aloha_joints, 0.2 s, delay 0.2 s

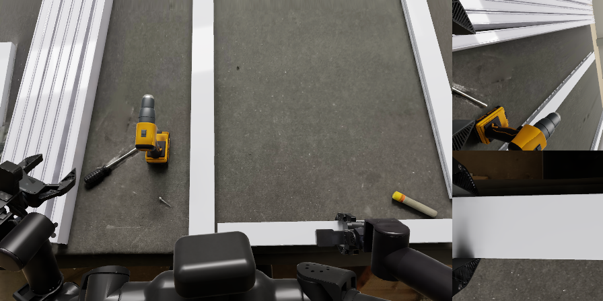R joints -25 -130 67 -152 -16 22 22, 184 -404 64, 16 0 -99, 99 1 16, 76. L joints 4 35 47 -143 -18 80 -91, 379 442 265, 77 -29 -57, -39 -92 -5, 103. Camera 70 -35 1255, 32 0 -95, -1 -100 0
[0.067, 0.613, 0.819, -2.488, -0.313, 1.395, -1.589, 1.00, -0.441, -2.272, 1.167, -2.650, -0.279, 0.382, 0.392, 0.74]

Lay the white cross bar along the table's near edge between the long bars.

[0.067, 0.613, 0.819, -2.488, -0.313, 1.395, -1.589, 1.00, -0.394, -2.191, 1.202, -2.626, -0.238, 0.435, 0.352, 0.33]
